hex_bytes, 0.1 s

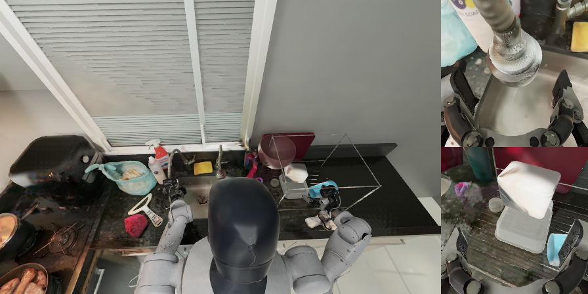R 479 890 426, -38 27 89, 92 -2 40, 121. L -275 952 483, -36 43 83, 93 9 36, 99. Camera 1078, 0 77 63, 100 1 0

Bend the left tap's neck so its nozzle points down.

8008008008008008000007A38087D680280C806217
